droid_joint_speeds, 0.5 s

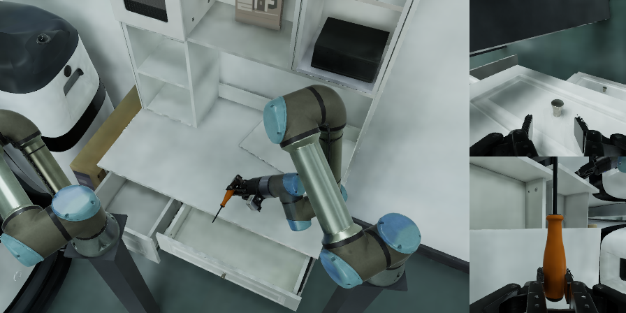R joints 122 -29 136 -239 -61 63, 276 36 140, 25 72 -64, 20 61 77, 24. L joints 136 -3 133 -198 -128 65, 151 555 -93, 23 -64 -74, 27 77 -58, 52. Camera -522 -57 1482, 58 6 -81, 10 -99 0

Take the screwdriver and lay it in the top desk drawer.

[0.00, -0.44, 0.14, 0.29, 0.00, 0.00, 1.00, -0.08, -0.78, 0.29, 0.43, -0.03, -0.09, 0.41]
